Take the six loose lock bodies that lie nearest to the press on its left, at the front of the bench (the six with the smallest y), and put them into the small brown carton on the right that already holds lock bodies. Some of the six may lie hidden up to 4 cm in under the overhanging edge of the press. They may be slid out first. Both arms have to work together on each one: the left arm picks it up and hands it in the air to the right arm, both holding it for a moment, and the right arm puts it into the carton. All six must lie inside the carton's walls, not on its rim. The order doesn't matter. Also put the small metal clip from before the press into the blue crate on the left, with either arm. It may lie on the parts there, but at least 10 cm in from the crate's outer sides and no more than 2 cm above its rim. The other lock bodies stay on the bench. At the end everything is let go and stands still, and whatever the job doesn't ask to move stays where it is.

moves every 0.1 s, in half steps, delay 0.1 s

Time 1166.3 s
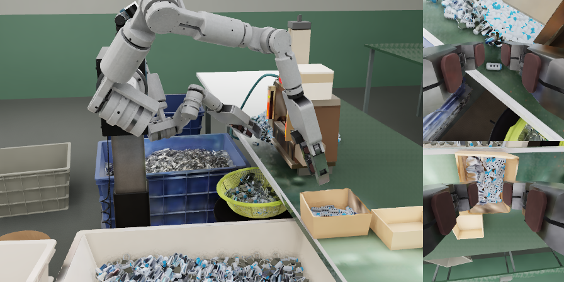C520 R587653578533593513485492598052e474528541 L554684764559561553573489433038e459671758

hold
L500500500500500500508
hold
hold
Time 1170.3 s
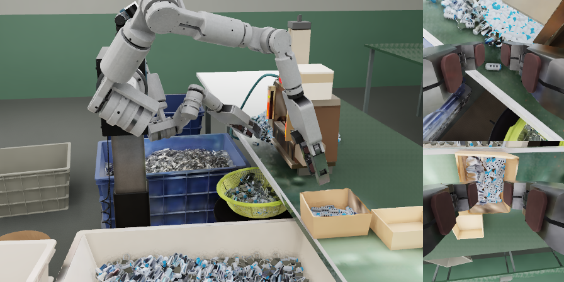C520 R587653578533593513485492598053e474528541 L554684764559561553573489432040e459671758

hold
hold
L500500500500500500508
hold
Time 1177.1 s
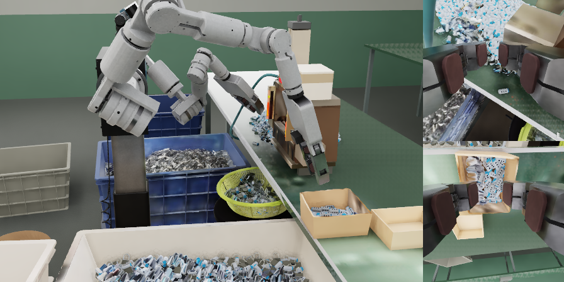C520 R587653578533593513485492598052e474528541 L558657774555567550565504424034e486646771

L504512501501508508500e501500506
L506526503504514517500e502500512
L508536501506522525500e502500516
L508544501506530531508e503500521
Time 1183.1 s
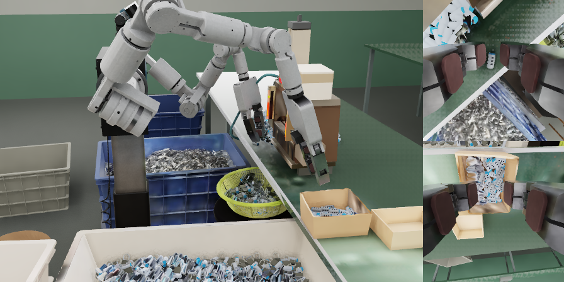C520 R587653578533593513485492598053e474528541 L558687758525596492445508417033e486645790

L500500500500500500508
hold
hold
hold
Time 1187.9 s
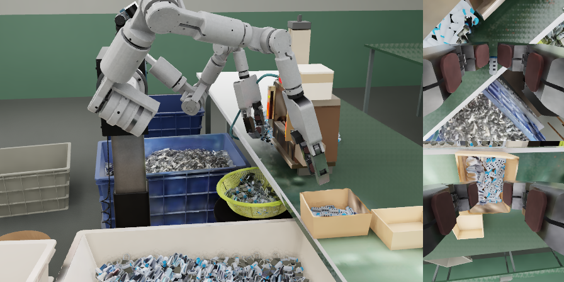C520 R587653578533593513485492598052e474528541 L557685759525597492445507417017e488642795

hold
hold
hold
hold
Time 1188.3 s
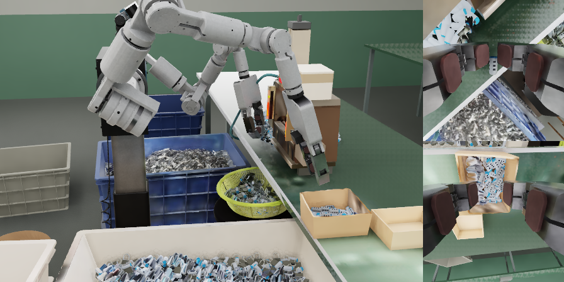C520 R587653578533593513485492598053e474528541 L557685759525597492445507417017e488642795

hold
hold
hold
hold
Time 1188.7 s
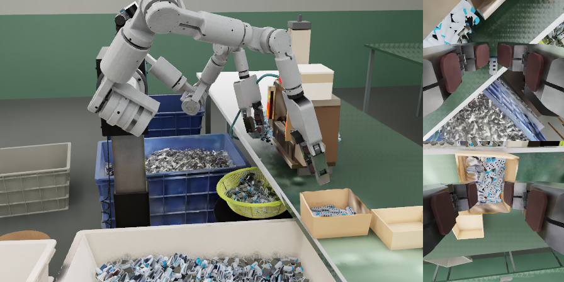C520 R587653578533593513485492598053e474528541 L557685759525597492445507417017e488642795

hold
hold
hold
hold
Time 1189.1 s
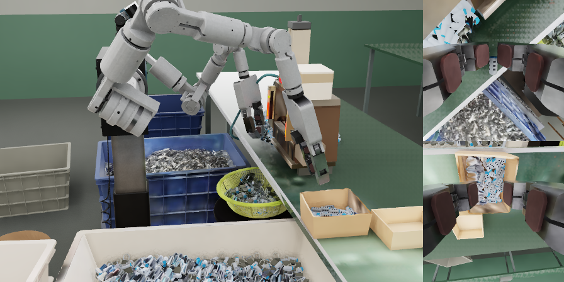C520 R587653578533593513485492598052e474528541 L557685759525597492445507417017e488642795

hold
hold
hold
hold
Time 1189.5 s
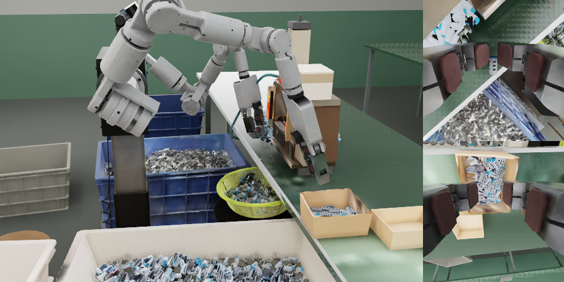C520 R587653578533593513485492598052e474528541 L557685759525597492445507417017e488642796

hold
hold
L498496488498496500500
L497492477496492499500
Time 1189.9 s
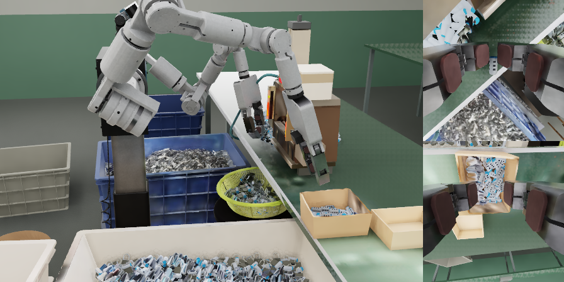C520 R587653578533593513485492598053e474528541 L557685759525597492445507416017e488642795

L496490473496490501500
L496488473496490501500
L496488473496490501500
L495492479498494500500e504490501
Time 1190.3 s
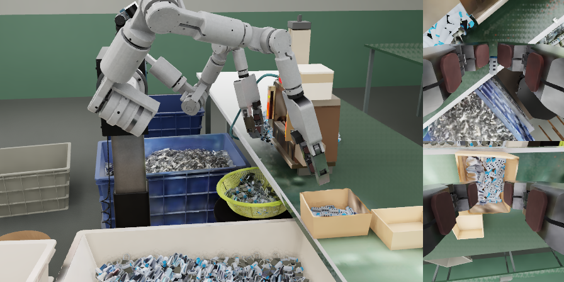C520 R587653578533593513485492598052e474528541 L557683754525596491452504412017e488641791

L497492477498494500500e505490505
L499492480496490501500
L500490474496490501500
L498490473496490501500
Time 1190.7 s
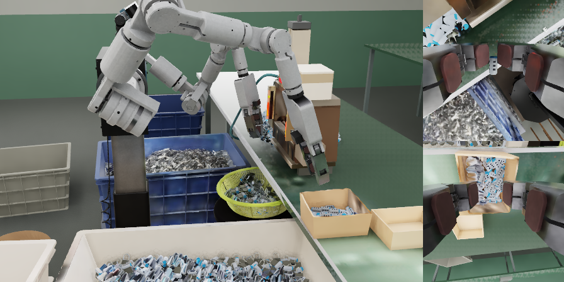C520 R587653578533593513485492598052e474528541 L556681749525596490458502409017e489640790

L498488471496490501500e507486497
L499492482498494500500e506486511
L502494486498494500500
L505494479496490501500
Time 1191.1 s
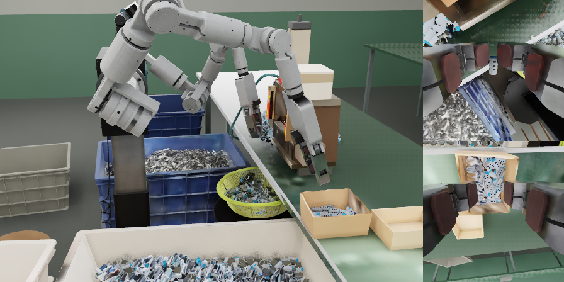C520 R587653578533593513485492598053e474528541 L556679744525596489464499407017e491637788

L506492473496488501500
L504492472496488501500e508482501
L504492474496490501500e509480509
L507494481496490501500
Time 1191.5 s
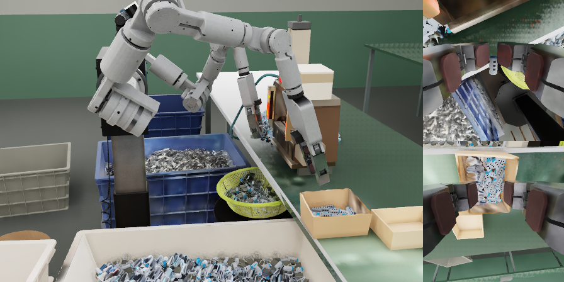C520 R587653578533593513485492598052e474528541 L557678738525596488472495404017e492635786

L509494477496490501500
L509496477498492502500
L507496479498492500500e507482509
L507496481496492499500e508482517
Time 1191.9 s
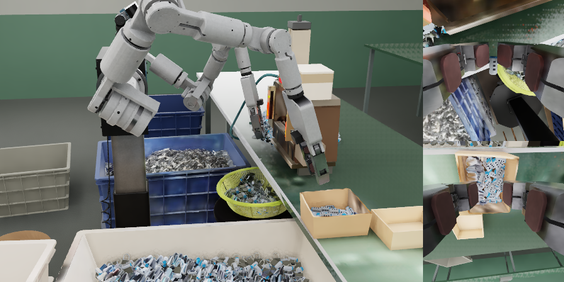C520 R587653578533593513485492598052e474528541 L558677733524596487479492402017e493633785

L506498487498494502500
L503498490
L506498489498496500500
L508498489498494500500e504486513
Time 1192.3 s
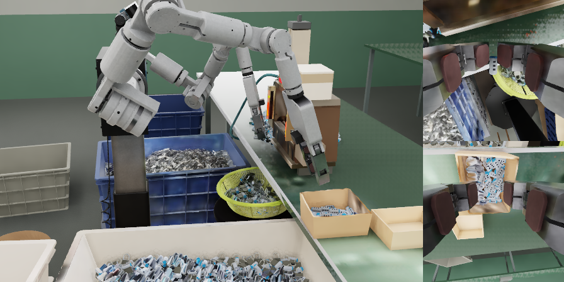C520 R587653578533593513485492598053e474528541 L560676731525596487484491402017e494630786

L506498489498494500500e506482517
L507498495
L505500493498496502500
L503498492
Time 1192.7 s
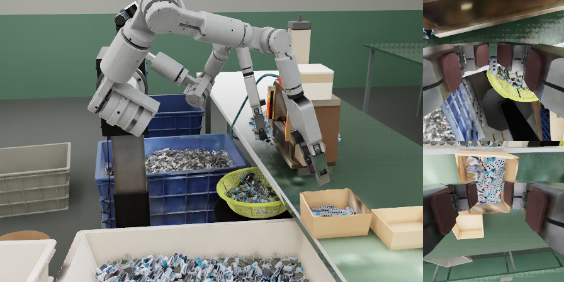C520 R587653578533593513485492598053e474528541 L561676729525596487488490401017e494628787

L503498492
L503498492500498500500e504486513
L503500494498496500500e504486517
L504500501
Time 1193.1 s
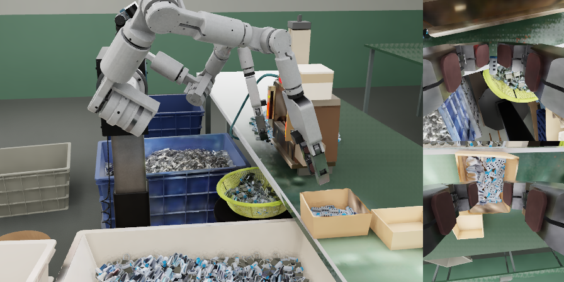C520 R587653578533593513485492598051e474528541 L561676726525596486490488401017e495626787

L502500498
L503500494500498500500
L503500494
L503498496500498500500e503488507
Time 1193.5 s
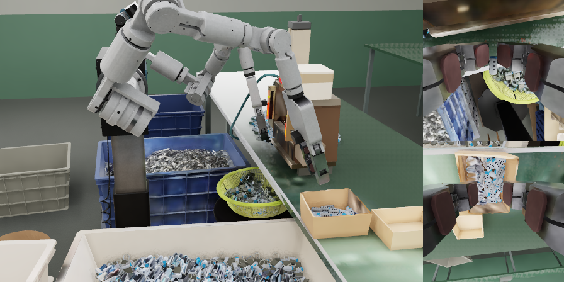C520 R587653578533593513485492598053e474528541 L562676726525596486491488401017e495625788

L503498496e503488508
L503500496500498500500
L503500496
L503498496498498502500
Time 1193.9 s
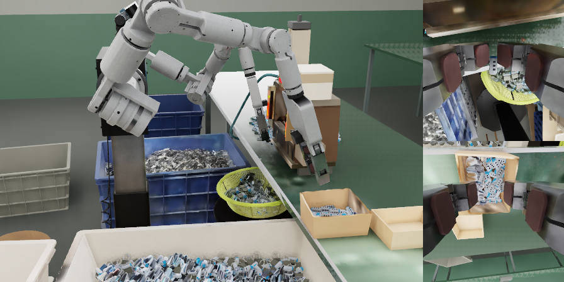C520 R587653578533593513485492598053e474528541 L562676725525596486493487401017e496624788

L503498496
L503500496
L503500496500498500500
hold
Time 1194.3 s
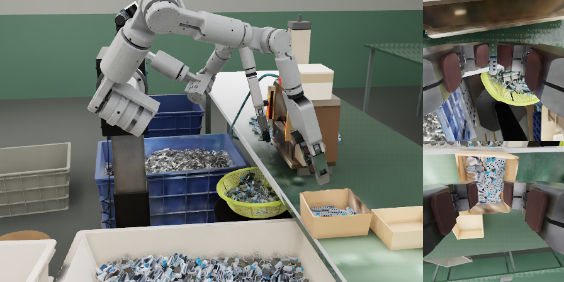C520 R587653578533593513485492598052e474528541 L563676725525596486494487401017e496623788

Le501494510
Le501494510
hold
hold
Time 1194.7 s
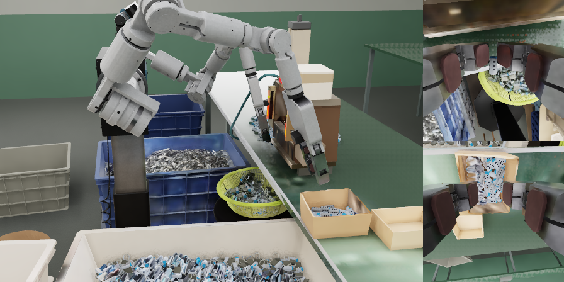C520 R587653578533593513485492598052e474528541 L563675724525596485494486401017e496623788

hold
hold
hold
hold
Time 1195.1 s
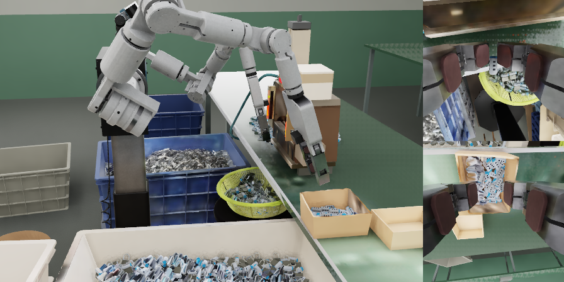C520 R587653578533593513485492598053e474528541 L563675724525596486495486401017e496623788

hold
hold
hold
hold
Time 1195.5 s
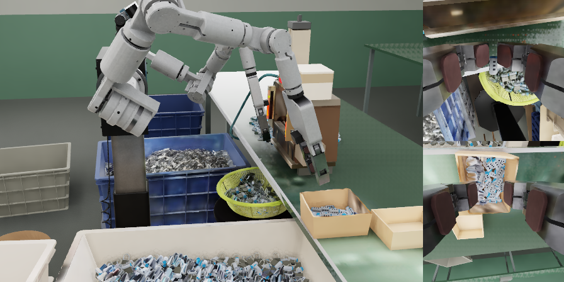C520 R587653578533593513485492598052e474528541 L563675724525596486495486401017e496623788

hold
hold
hold
hold
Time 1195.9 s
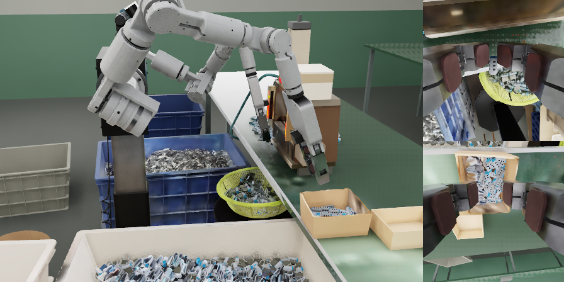C520 R587653578533593513485492598052e474528541 L563675724525596486495486401017e496623788

hold
hold
hold
hold
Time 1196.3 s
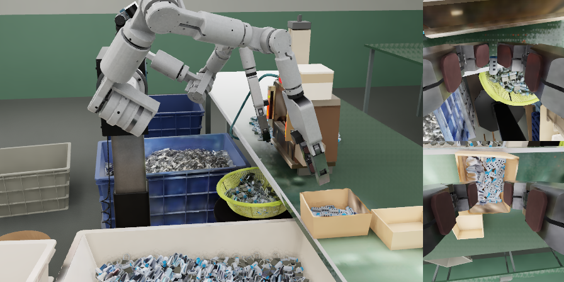C520 R587653578533593513485492598053e474528541 L563675724525596486495486401017e496623788

hold
hold
hold
hold
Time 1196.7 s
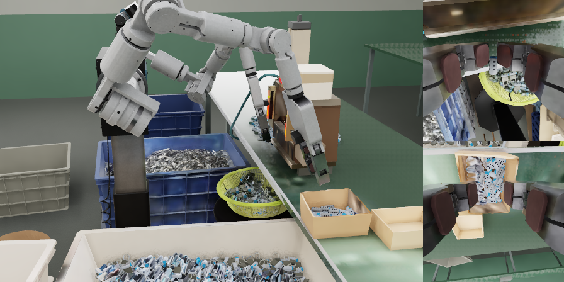C520 R587653578533593513485492598053e474528541 L563675724525596486495486401017e496623788

hold
hold
hold
R498506512502498500500e504502499
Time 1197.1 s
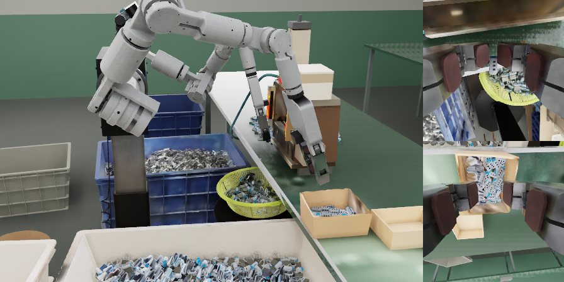C520 R587653578533593513485492598052e475529541 L563675724525596486495486401017e496623788

R491524545507492505500e518510503
R481546590513482510500e539518508
R469568633518476513500e555530512
R453580669526470514500e569540514
